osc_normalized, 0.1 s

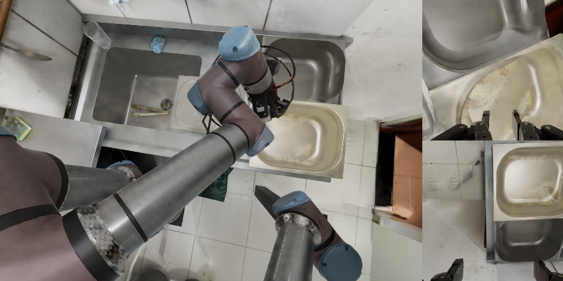R 378 -346 418, 47 3 -88, 0 100 3, 88. L 419 -73 169, -18 -50 -85, -31 -79 53, 31. Camera 232 66 752, 10 10 -99, 16 -98 -9

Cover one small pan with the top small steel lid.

[0.000, 0.000, 0.000, 0.000, 0.000, 0.000, -1.00, 0.036, 0.174, -0.008, -0.027, 0.008, 0.040, -0.05]
